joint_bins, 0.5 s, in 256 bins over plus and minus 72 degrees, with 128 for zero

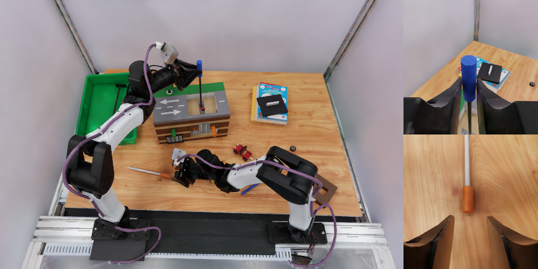R joints 61 110 46 40 -16 -8, 199 130 49, 20 90 -39, 98 -21 1, 42. L joints -17 97 74 34 43 -7, 447 47 343, 50 -86 14, -87 -50 1, 15. Camera -164 19 960, 51 1 -86, 2 -100 0

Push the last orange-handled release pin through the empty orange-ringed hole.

129 131 131 129 128 129 118 128 128 128 128 128 128 0
